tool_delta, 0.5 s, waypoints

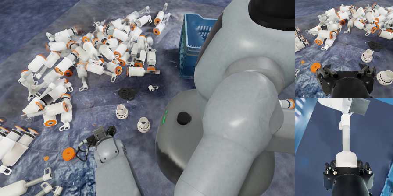R 577 962 1097, 12 99 9, 30 5 -95, 65. L -229 774 354, -39 72 58, 83 0 55, 96. Camera 1028, 0 81 58, 100 0 0

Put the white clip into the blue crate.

R502499505500500500532 L500500500500500500501
